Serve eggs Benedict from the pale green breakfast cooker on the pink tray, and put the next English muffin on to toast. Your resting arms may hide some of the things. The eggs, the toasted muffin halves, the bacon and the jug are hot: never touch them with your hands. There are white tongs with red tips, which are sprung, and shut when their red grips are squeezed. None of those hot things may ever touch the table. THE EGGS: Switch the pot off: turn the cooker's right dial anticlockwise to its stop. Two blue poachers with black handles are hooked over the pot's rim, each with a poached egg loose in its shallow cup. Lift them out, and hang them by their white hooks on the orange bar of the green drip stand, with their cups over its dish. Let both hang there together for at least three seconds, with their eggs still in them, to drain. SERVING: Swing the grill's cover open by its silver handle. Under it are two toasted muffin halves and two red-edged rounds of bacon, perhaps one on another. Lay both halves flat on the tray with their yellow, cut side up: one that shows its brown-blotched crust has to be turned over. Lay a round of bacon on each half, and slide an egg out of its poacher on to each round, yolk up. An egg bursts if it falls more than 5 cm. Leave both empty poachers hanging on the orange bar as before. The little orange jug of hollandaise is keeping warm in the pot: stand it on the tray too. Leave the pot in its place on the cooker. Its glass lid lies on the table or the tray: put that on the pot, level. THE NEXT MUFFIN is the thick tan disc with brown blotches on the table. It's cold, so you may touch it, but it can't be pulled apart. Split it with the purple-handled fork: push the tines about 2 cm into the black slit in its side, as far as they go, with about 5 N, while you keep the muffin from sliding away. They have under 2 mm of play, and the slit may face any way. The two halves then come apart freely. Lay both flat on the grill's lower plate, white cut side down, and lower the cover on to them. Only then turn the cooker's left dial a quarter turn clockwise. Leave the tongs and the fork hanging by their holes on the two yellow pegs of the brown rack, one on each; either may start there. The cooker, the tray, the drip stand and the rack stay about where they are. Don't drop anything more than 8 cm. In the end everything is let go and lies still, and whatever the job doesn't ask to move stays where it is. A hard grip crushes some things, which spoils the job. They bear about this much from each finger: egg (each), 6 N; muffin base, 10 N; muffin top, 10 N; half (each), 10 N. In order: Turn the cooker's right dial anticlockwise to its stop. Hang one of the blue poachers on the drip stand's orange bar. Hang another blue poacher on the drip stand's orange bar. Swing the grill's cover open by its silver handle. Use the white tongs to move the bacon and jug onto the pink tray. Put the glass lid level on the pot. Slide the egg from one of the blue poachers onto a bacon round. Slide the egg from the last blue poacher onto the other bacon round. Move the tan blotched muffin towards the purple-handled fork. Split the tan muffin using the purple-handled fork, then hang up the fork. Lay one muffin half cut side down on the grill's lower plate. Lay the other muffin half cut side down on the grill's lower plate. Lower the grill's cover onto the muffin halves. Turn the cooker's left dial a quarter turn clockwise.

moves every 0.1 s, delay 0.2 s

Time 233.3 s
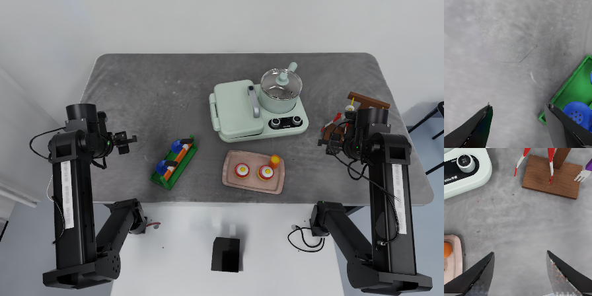C561 R587666339511586549597500477046 L418665342490587549598500521046

hold
hold
hold
hold
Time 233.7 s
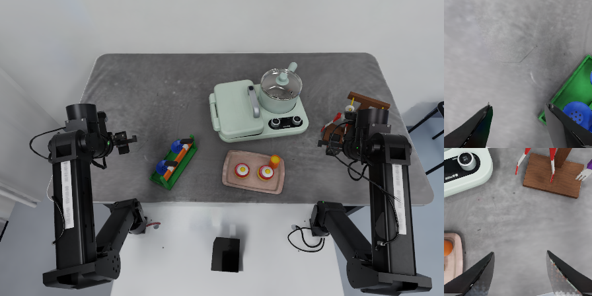C561 R587666339511587549598500478046 L418665342490587549598500521046

hold
hold
hold
hold
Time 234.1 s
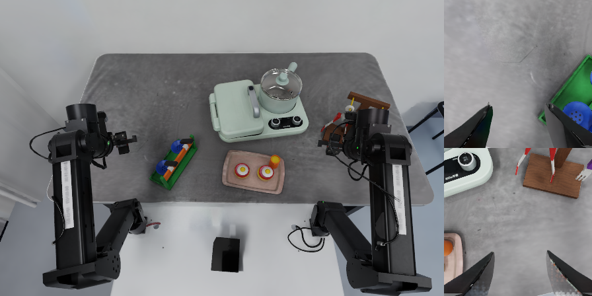C561 R587666339511587549598500478046 L418665342490587549598500521046

hold
hold
hold
hold
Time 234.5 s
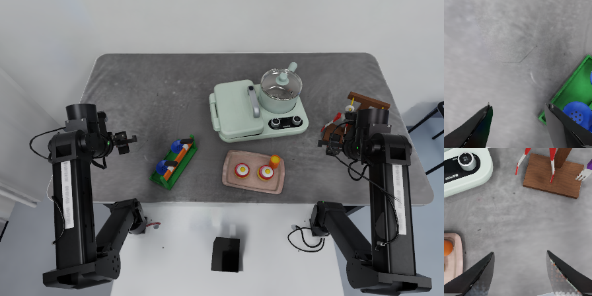C561 R587666339511587549598500478046 L418665342490587549598500521046

hold
hold
hold
hold
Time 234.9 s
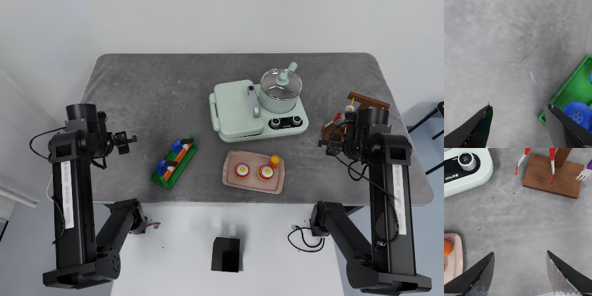C561 R587666339511587549598500478046 L418665342490587549598500521046

done
